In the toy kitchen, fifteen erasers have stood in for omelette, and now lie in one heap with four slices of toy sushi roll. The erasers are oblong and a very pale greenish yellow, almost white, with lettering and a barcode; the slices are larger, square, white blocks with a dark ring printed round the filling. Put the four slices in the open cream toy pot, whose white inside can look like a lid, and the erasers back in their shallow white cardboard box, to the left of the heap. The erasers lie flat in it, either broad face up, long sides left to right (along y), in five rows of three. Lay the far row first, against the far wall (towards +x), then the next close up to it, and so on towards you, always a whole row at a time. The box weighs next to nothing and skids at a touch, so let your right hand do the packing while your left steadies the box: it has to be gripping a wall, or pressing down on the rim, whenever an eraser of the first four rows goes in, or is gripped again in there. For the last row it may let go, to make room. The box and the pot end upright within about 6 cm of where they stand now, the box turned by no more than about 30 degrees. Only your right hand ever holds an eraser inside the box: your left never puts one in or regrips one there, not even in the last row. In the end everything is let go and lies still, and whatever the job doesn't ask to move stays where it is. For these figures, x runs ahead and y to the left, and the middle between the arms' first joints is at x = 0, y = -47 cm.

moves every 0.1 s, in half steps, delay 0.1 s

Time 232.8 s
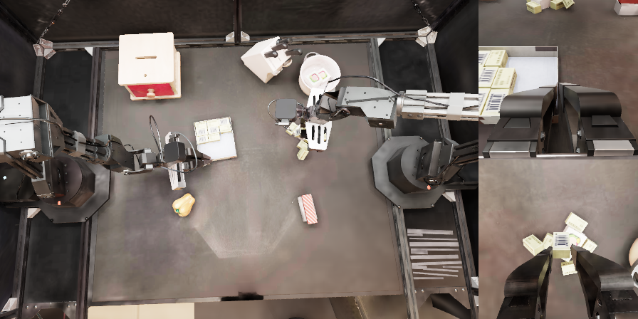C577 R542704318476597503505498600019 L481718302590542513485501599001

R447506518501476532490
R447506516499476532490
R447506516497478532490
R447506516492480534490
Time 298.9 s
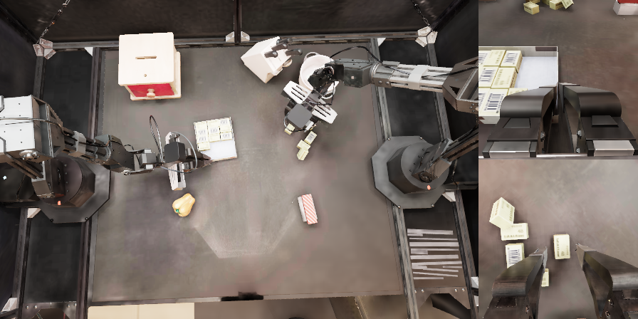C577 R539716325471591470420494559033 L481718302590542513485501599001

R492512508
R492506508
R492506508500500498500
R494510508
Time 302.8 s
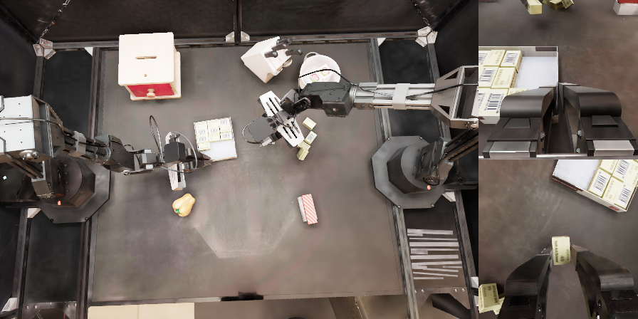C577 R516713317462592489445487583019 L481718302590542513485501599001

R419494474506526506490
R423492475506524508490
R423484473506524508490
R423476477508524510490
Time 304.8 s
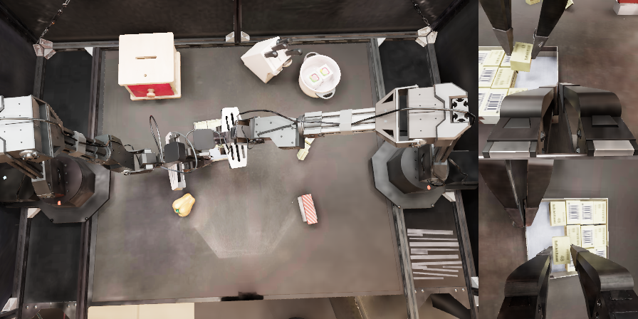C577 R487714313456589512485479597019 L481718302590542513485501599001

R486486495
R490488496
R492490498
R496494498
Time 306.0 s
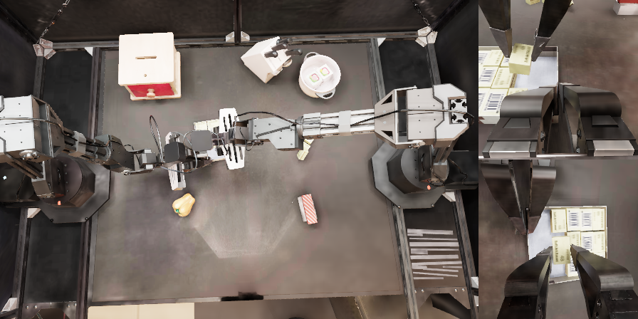C577 R484713312454588512484478596019 L481718302590542513485501599001

R502526500498500494490
R504528500498500494490
R504524500
R504524502
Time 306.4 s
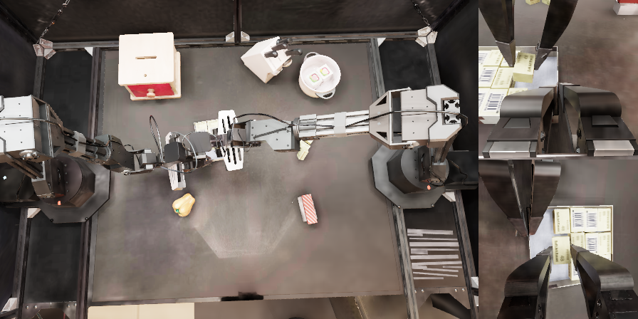C577 R484716312455589512484479597019 L481718302590542513485501599001

R504524502500500494490
R504520502
R504516502
R504512502
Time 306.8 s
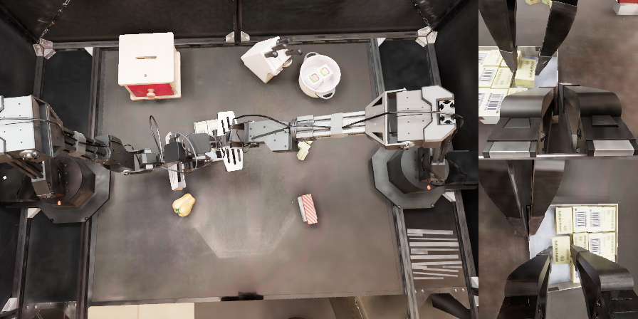C577 R484718312457589512484479597019 L481718302590542513485501599001

R504510504
R504510502
R504508502
R502504502
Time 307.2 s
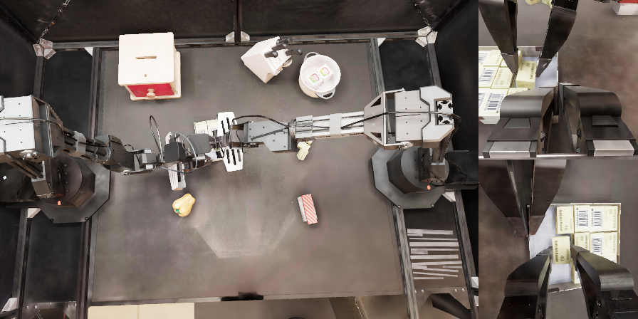C577 R484719312458590512484480597019 L481718302590542513485501599001

R502502502
R502502502
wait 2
R498500506
R495500512500502502490
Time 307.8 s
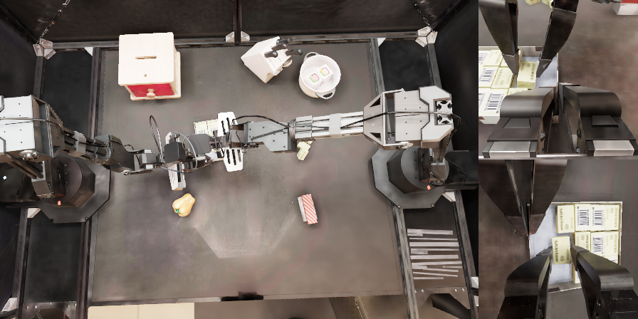C577 R485720312458590512483480596019 L481718302590542513485501599001

R493500514
R493498514
R495498512
R496496506
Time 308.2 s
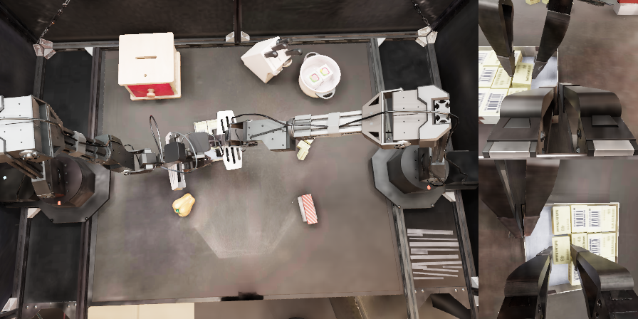C577 R484720313458590512484479597019 L481718302590542513485501599001

R496496504
hold
hold
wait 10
R500500498500502500514
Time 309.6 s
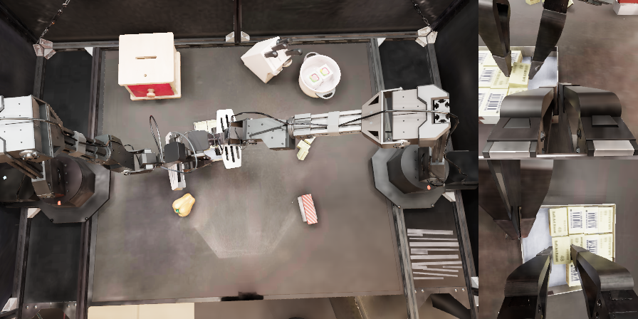C577 R484720314457590512484480597019 L481718302590542513485501599001

R500500498500502500508
hold
hold
hold
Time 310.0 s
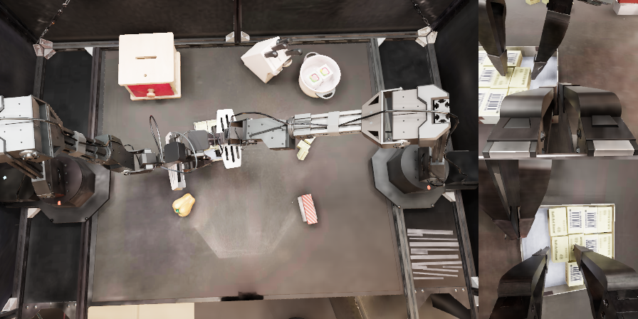C577 R484720314457590512485479597026 L481718302590542513485501599001

hold
hold
hold
R500486500500500502500
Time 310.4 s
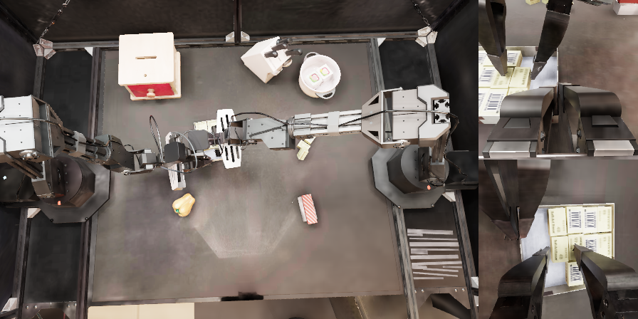C577 R484720314457590513485479597026 L481718302590542513485501599001

R500472500500498504500
R514456503502500506500
R526442503502500508500
R554450506500492502500
R574464507498482496500
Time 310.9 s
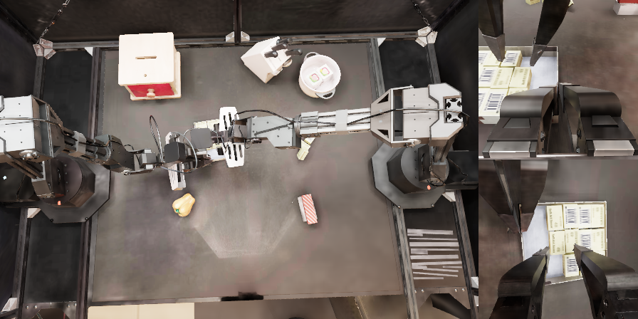C577 R486714314456589512485479597026 L481718302590542513485501599001

R574476509498482496500
R580486512498482494500
R584490510498480494500
R588492508496480494500
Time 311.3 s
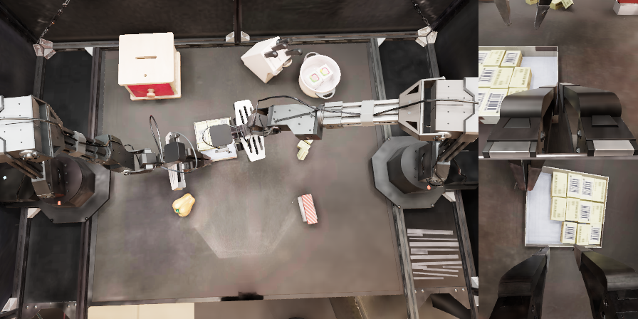C577 R498711315458590506471480594026 L481718302590542513485501599001

R566494507496488496500
R566498505498486496500
R578502503498480494500
R590502506498478492500
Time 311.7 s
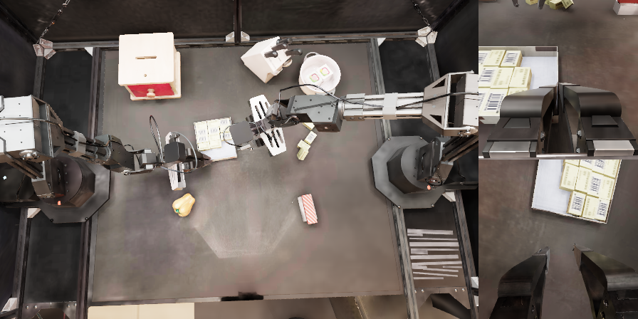C577 R510710316460592501460481589026 L481718302590542513485501599001

R568502507496488494500
R568504505496486494500
R578506501496482494500
R592506506496480494500
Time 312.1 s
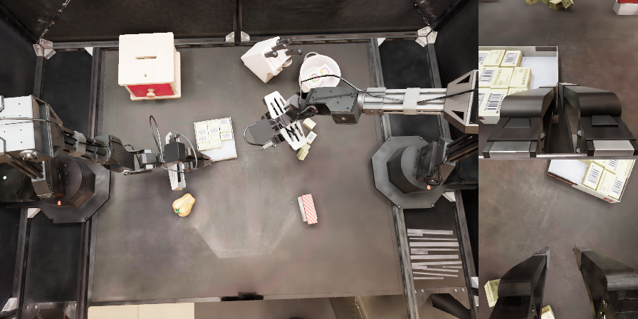C577 R521710318463593496448483584026 L481718302590542513485501599001

R568506503496488496500
R568506501496486496500
R580510500496480494500
R586510502496480494500
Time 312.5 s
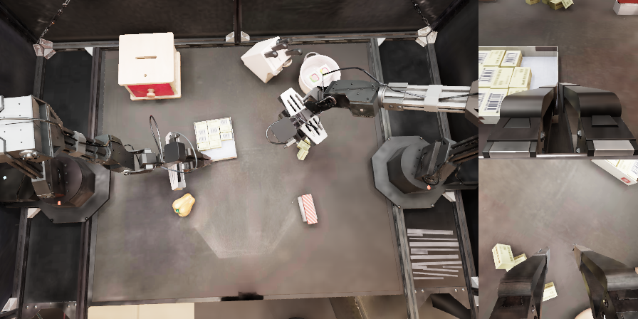C577 R533709319465593491438484577026 L481718302590542513485501599001

R570510501496488494500
R558514497496488494500
R554518494494488494500
R550520496494490496500
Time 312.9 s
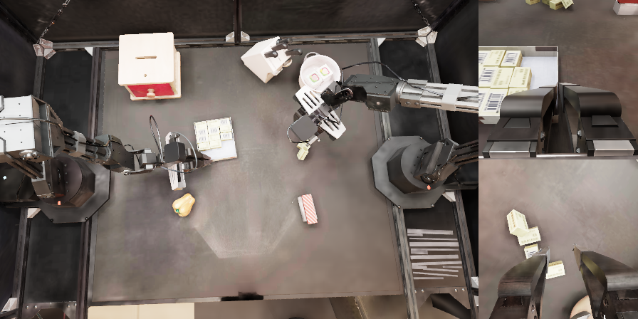C577 R543709321467594488431485570026 L481718302590542513485501599001

R544520496494492496500
R538518494494494496500
R532516491496494496500
R530516491496494496500
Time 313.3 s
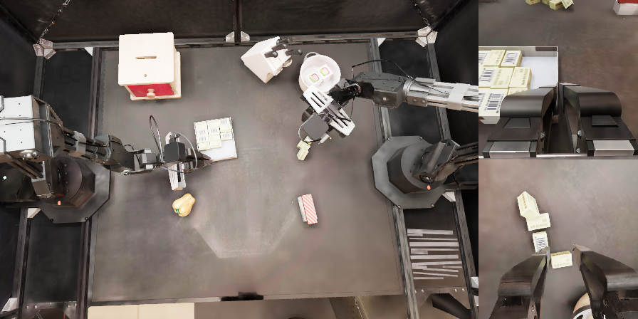C577 R549711322468594486427485567026 L481718302590542513485501599001

R528514491494494496500
R528514491494496496500
R530514491494496496500
R522514491496498496500
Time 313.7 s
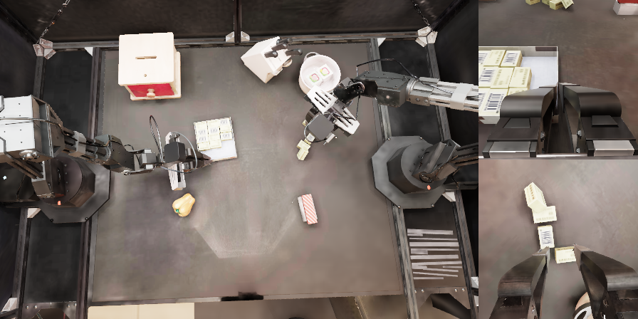C577 R552711322469594484424486564026 L481718302590542513485501599001

R516512491496500496500
R515512489496500496500
R513512489496498496500
R513512489494498496500
R512510491
R510510492
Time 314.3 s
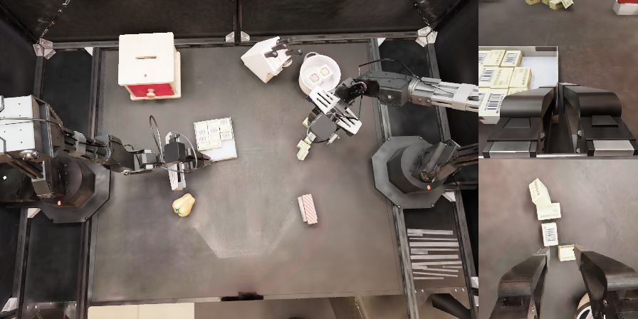C577 R553712321470594484424487563026 L481718302590542513485501599001

R506508496
R502506496
R502504498
hold
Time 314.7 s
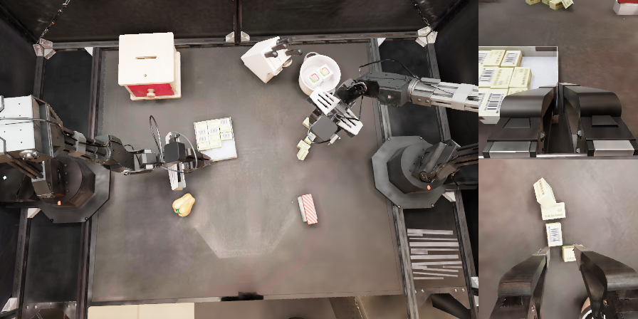C577 R554713321471594482424488563026 L481718302590542513485501599001

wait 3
R492512490498496496506
R487520481496492494506
R485518479496490494500
R484514489498494496500
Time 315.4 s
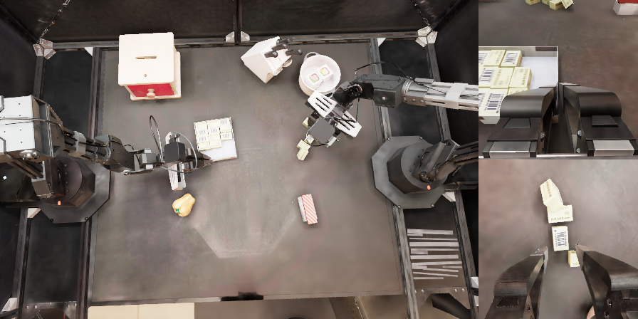C577 R554716319475594479422493562031 L481718302590542513485501599001

R488514497498498496500
R488514501498498496500
R488506501
R490504502498498498500
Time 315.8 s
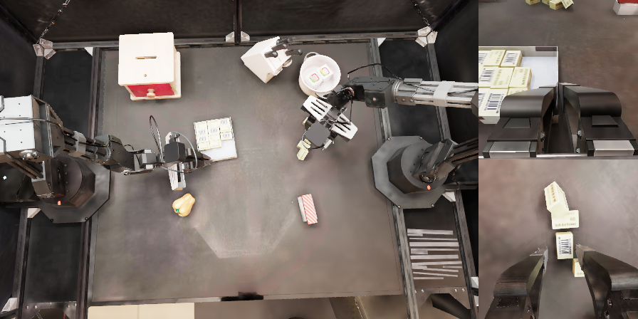C577 R554719317479595476421498561031 L481718302590542513485501599001

R490506502
R490506502
R490506504500500498500
R490508504
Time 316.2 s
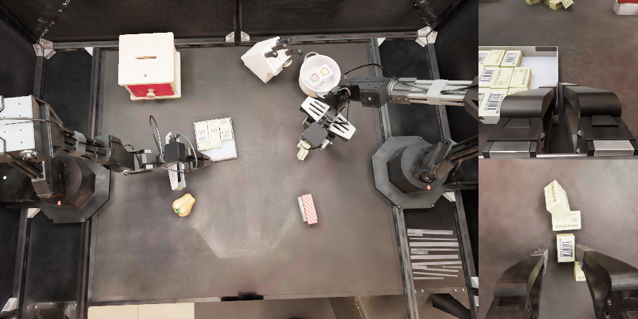C577 R554721317481595475421500561031 L481718302590542513485501599001

R490502502
R490498502
R490496502
R488494501
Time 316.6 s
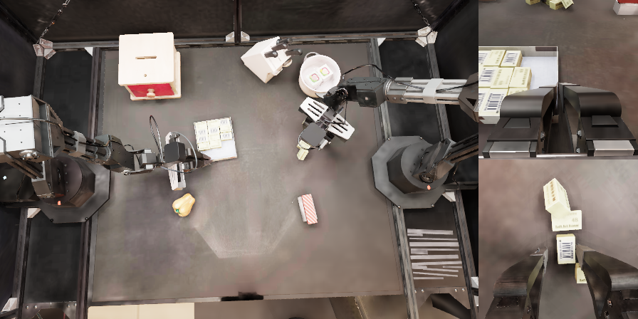C577 R554723317482595474421502561031 L481718302590542513485501599001

R490494502
R490494502
R492494502
R494496502
hold
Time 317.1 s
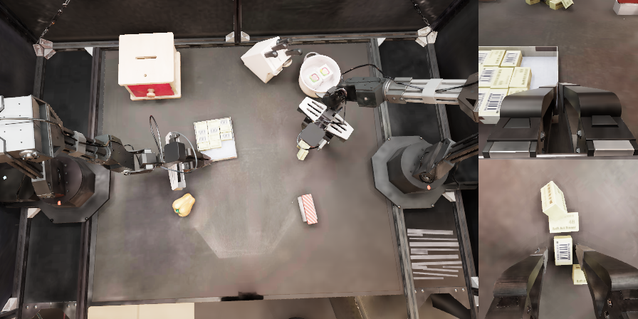C577 R553722317482595475420501561031 L481718302590542513485501599001

hold
hold
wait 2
R500500500498500500478
R500500500498500500478
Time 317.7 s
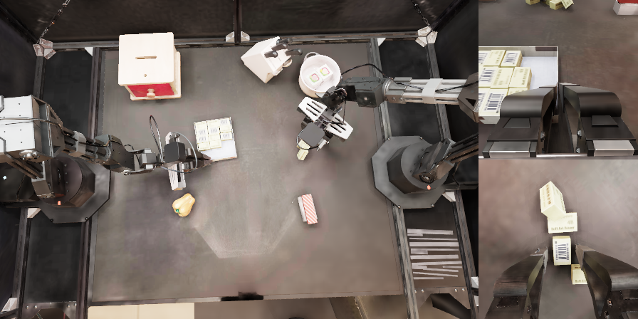C577 R553722318481595475420500560027 L481718302590542513485501599001

R500498500498500500488
R502500500500500500492
R500502502500500500492
R500500500500500500492
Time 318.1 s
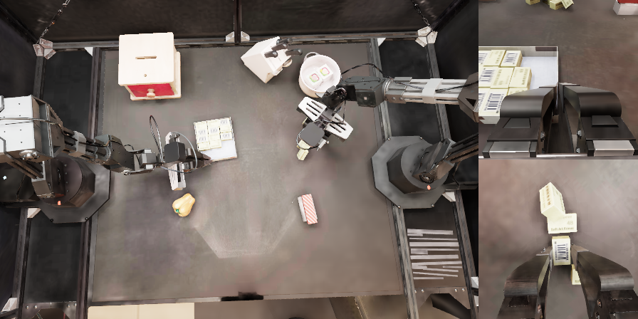C577 R553722317482595474420501560019 L481718302590542513485501599001

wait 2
R500470502506500510490
R498440502513500519490
R484422497513514515490
R472420491510526506490
R449450482506526502490
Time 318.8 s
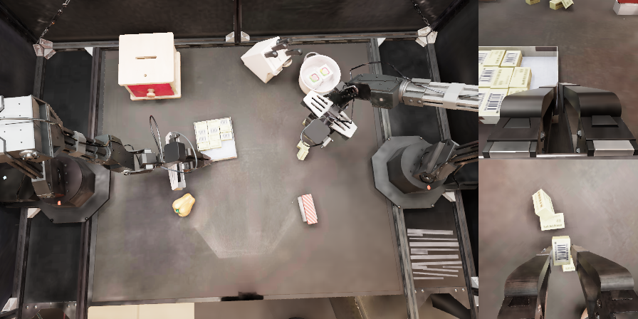C577 R551712318473595482425491565019 L481718302590542513485501599001

R427476483506524504490
R417494484506524504490
R442500489506514502490
R442502489506514502490
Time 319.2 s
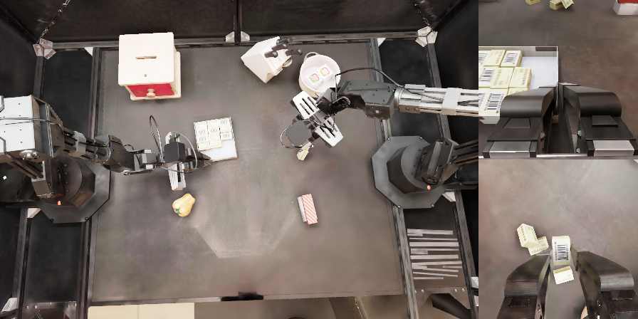C577 R540707315470595489437488577019 L481718302590542513485501599001

R430502491504520502490
R415500486504524504490
R439498487504514504490
R438498489506516504490
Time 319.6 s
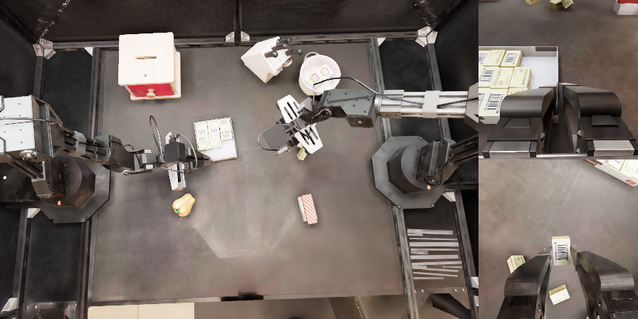C577 R528708314468595495447487584019 L481718302590542513485501599001

R428500489504522504490
R415498484506524506490
R441496487504514506490
R436494489506514506490
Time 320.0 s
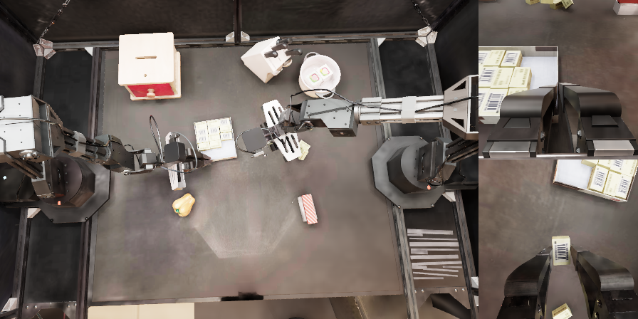C577 R517709312467594502460484590019 L481718302590542513485501599001

R426496491506520506490
R419496484506522506490
R439496485504514506490
R448500498504508506490
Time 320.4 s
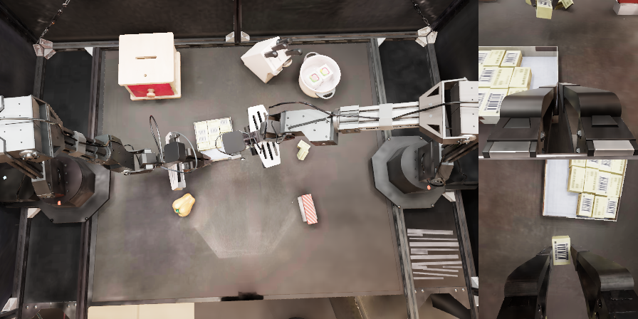C577 R506709310465593508473482594019 L481718302590542513485501599001

R454502508504508506490
R456502510504510506490
R462502508502508506490
R466498504502504506490
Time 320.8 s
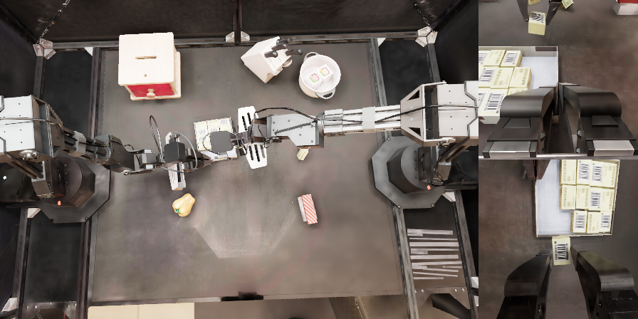C577 R500712312465593512479480596019 L481718302590542513485501599001

R470496501502504506490
R474494503502504506490
R476496501502504506490
R476494501502502506490
